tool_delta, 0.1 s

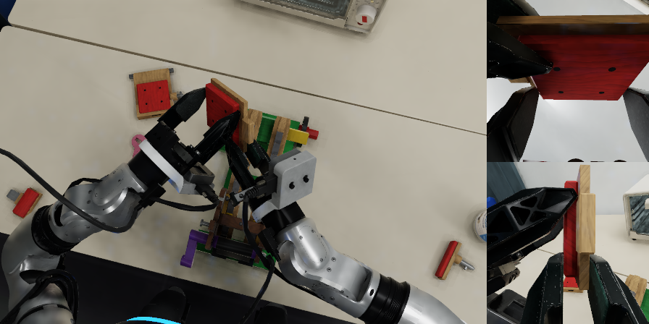R -9 564 181, -50 1 87, 81 35 46, 15. L -33 541 218, 71 -9 70, -58 48 66, 66. Camera 808, 0 97 26, 100 0 0

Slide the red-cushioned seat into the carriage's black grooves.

R500500500500500500513 L500500500500500500459
